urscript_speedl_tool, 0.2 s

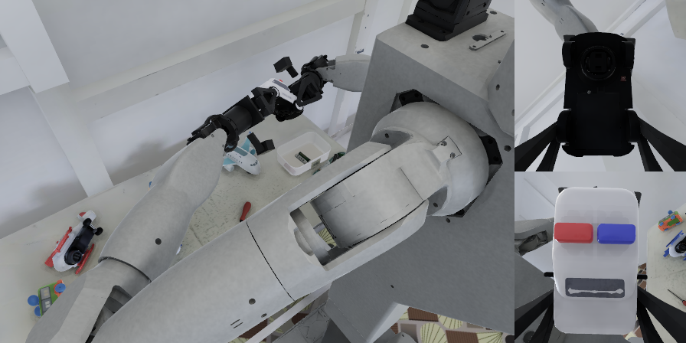R 80 618 743, -48 -5 -87, -61 74 30, 76. L 14 574 720, 56 12 82, -60 74 30, 76. Camera 945, 0 76 65, 100 0 0

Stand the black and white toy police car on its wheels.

speedl(in_tool([0.051, 0.008, -0.032, -0.37, -0.66, -0.47]), a=5) # right
rq_move(77) # right
speedl(in_tool([-0.009, 0.003, -0.009, 0.36, -0.66, 0.51]), a=5) # left
rq_move(79) # left
